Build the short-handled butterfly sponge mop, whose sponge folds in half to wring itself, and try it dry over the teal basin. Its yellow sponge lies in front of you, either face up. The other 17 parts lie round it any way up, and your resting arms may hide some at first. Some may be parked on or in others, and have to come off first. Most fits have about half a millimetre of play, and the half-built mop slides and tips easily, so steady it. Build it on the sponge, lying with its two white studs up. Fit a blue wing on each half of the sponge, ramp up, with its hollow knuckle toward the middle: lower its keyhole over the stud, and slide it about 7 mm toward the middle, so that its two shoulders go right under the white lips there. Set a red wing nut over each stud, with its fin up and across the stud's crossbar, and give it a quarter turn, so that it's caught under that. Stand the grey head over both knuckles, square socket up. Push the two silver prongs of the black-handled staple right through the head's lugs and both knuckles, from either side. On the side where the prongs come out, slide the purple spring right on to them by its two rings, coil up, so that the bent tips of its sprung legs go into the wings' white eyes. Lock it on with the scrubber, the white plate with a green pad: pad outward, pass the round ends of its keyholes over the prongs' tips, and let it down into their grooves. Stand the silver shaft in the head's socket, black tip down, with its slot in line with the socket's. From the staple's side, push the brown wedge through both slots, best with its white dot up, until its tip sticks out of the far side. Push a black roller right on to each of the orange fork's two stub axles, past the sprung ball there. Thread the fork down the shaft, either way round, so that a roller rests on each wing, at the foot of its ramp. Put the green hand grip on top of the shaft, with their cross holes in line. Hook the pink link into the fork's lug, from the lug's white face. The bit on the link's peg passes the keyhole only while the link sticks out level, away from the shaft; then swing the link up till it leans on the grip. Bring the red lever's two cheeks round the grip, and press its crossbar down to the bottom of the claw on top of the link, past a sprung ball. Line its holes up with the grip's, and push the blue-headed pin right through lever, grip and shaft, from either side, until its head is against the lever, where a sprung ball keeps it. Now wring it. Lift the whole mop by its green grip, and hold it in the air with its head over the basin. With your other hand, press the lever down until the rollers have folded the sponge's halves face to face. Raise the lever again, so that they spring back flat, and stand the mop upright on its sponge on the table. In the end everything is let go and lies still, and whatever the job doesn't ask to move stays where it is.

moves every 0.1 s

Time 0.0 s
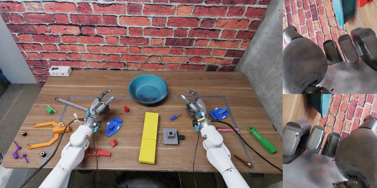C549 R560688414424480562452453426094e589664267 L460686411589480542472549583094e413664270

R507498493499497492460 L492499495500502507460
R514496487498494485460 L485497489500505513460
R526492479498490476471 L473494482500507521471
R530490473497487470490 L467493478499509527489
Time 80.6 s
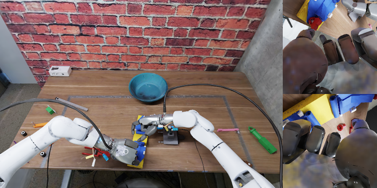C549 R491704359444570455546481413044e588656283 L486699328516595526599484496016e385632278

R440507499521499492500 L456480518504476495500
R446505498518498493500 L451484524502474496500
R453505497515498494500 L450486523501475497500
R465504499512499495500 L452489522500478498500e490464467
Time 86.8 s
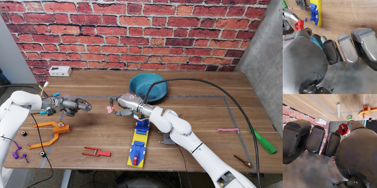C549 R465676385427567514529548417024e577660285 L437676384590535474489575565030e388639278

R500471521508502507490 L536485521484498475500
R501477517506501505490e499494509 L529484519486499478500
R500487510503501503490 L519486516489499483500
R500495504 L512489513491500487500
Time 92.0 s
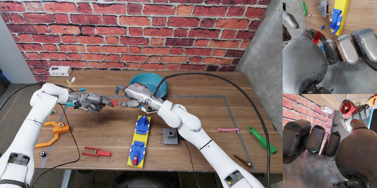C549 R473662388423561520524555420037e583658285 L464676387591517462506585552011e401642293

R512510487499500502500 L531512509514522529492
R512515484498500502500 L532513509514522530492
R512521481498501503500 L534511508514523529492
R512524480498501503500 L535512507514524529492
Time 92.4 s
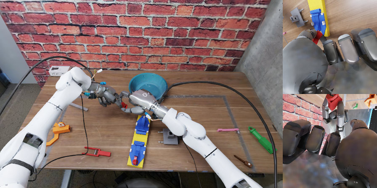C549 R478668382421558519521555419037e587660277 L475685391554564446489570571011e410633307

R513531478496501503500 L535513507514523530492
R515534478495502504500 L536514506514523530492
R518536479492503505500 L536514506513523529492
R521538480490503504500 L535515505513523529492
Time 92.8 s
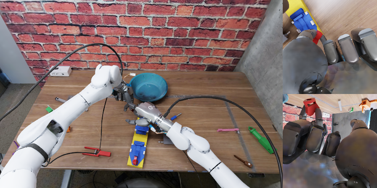C549 R483680373418554517515550415037e590663267 L487692394505588452488548587011e424627317

R526536485489504503500 L532516506513522529492
R528532488488505503500 L531516505512521528492e548484516
R531528491487506502500 L527515504510518525492e546486512
R534526493486506501500 L522513506510516523492
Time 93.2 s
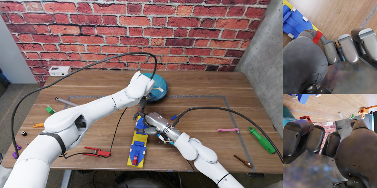C549 R494692369416553514507535407037e594663259 L498699396462588472499530595011e441622322

R538522497486506500500 L515515505507511517492
R541521500487507500500 L511519502505508511492
R547518506488508500500 L504519502503504506492
R551517509489508500500 L501520500
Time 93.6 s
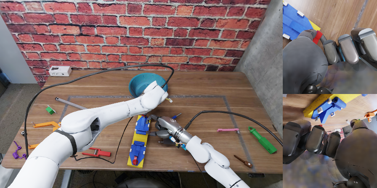C549 R511699369417554512497517402037e599661254 L502705397448584482504524597011e451623321

R554513518497509501500 L499513499
R554512525504509502500 L499505499
R543510531512507503500
R534507537519506503500
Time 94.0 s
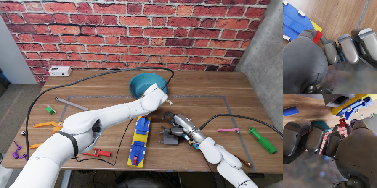C549 R529702378417550524487524404037e601660255 L502708396448583482504524597011e452624320

R516503535519503504500
R505504531515501503500
R499501525510501502500
R499500519507501501500
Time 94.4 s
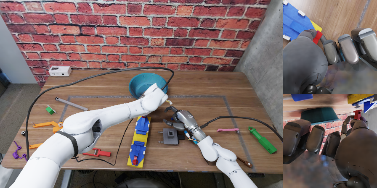C549 R533703390416539538482546413037e591661271 L502708396448583482504524597011e452624320

R499500510503500501500
R499501504
hold
hold
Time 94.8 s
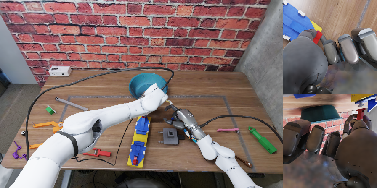C549 R533703392416538539481547414037e589660275 L502708396448583482504524597011e452624320

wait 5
L500501500501500499492
L499502500502500499492
L499503498503500500492
L500504497
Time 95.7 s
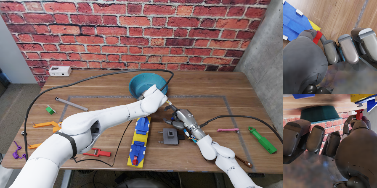C549 R533703392416538539482547414037e589660275 L502708397448584485504520598011e450625320

L501505497
L500504498
L500504498
L500504498
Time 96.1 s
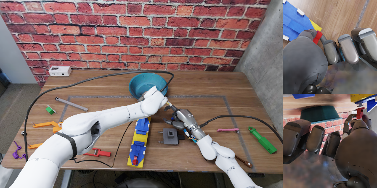C549 R533703392416538539482547414037e589660275 L502709397448584485504520598011e450626320

L500503499
L500503499
L500503499
L500504499
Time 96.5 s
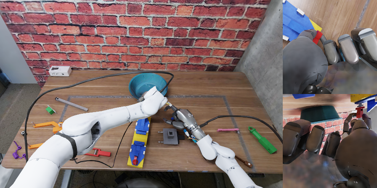C549 R533703392416538539482547414037e589660275 L502709397448584485504520598011e450626320

L500504499
L500504498
L500504498
L500505498
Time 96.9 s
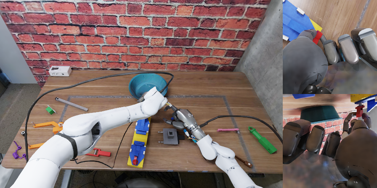C549 R533703392416538539482547414037e589660275 L502710397448584485504520598011e451626320

L500505499
L499506499
L500500500
L500500500
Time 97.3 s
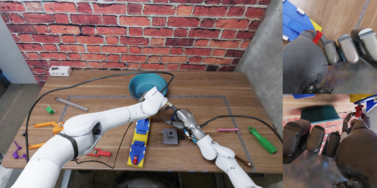C549 R533703392416538539482547414037e589660275 L502710397448584485505520598010e451626320

hold
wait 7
L500499500
L500498500
L500498499502501499492
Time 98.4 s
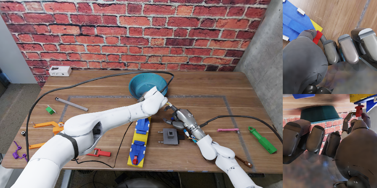C549 R533703392416538539482547414037e589660275 L502710397448584485504520598010e452626320

L500498498504502499492
L499501498503502499492
L500505497
L500504499
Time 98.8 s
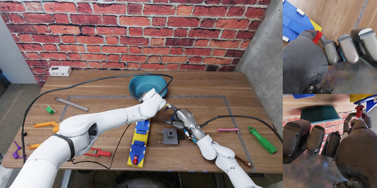C549 R533703392416538539482547414037e589660275 L502710397449585489507517598010e448627320

L501504500
L500505500
L500505499
L500500500
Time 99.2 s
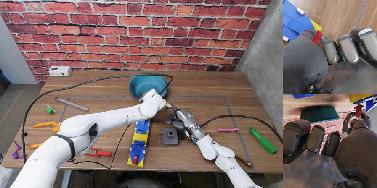C549 R533703392416538539482547414037e589660275 L502710398449586489507516598010e448627319

hold
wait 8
L500498500
L500496500
L501495501
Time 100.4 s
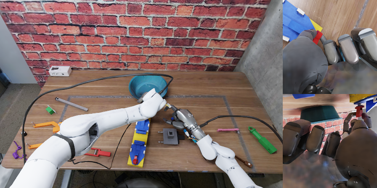C549 R533703392416538539482547414037e589660275 L502710397449585489507517598010e448627320

L501494501
L500495501
L501497502
L500498502
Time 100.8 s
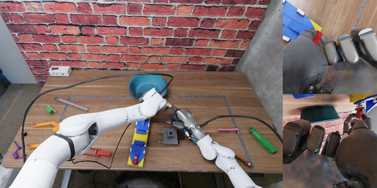C549 R533703392416538539482547414037e589660275 L502709397449585489507517598010e448627320

L500498502
L501498501
L501498501
L501498501
L501498501
L501498502
L500498502
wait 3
L499500500501499500492
L499500499
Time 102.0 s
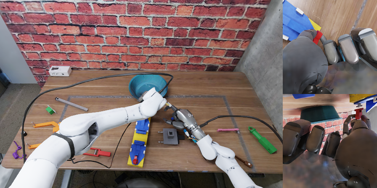C549 R533703392416538539482547414037e589660275 L502708398449586489506516598010e448626320

L499501498
L500503498
L499504499
L499505499
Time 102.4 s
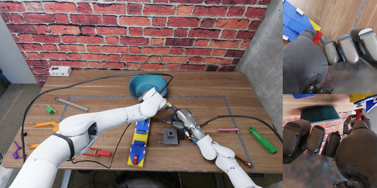C549 R533703392416538539482547414037e589660275 L502708398449586489506516599010e448627320

L500505498
L500505498
L500504499
L500504499
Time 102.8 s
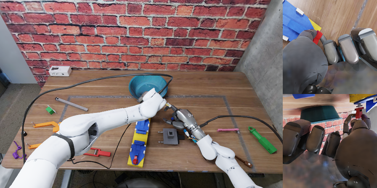C549 R533703392416538539482547414037e589660275 L502709398449586489506516599010e448627320

L500504498
L500505498
L500505499
L500506499
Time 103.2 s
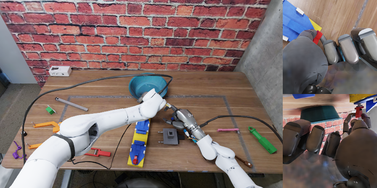C549 R533703392416538539482547414037e589660275 L502710398449586489506516599010e448627320

L500506499
L500506499
L500507499
L500500500
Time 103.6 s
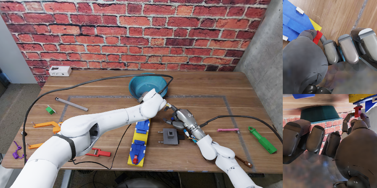C549 R533703392416538539482547414037e589660275 L502710398449586489506516599010e449627319

L500500500
hold
hold
hold
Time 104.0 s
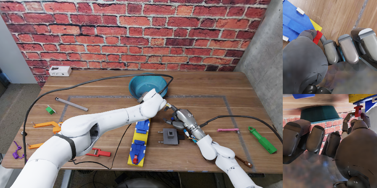C549 R533703392416538539482547414037e589660275 L502710398449585489506516599010e449627319

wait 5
L500498500
L500496500
L500495500
L500495500
L500497500
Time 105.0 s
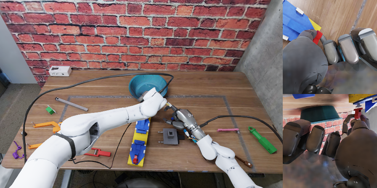C549 R533703392416538539482547414037e589660275 L502709398449585489506516599010e449626320

hold
hold
hold
L499500498502500499492
L499501498503501499492
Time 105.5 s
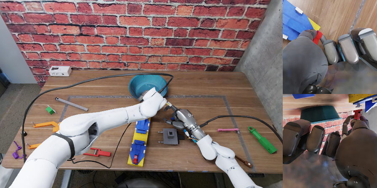C549 R533703392416538539482547414037e589660275 L502707398450586491506514599010e448626320

L499504498
L499506497
L499504498
L499504499
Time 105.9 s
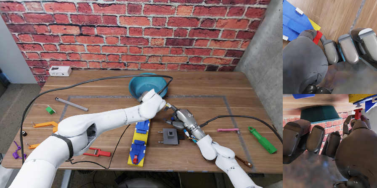C549 R533703392416538539482547414037e589660275 L502708398450586492507513599010e447627320

L500505499
L499505499
L500505498
L500504499
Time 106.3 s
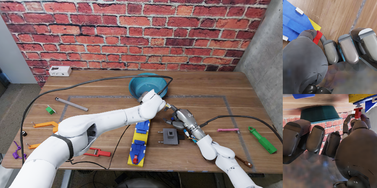C549 R533703392416538539482547414037e589660275 L502709398450586492507513599010e447627319

L500504499
L499504499
L500505499
L500506499
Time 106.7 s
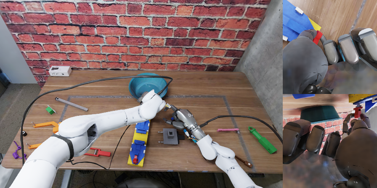C549 R533703392416538539482547414037e589660275 L502709398450586492507513599010e447628319

L500506499
L500506499
L500507498
L500500500
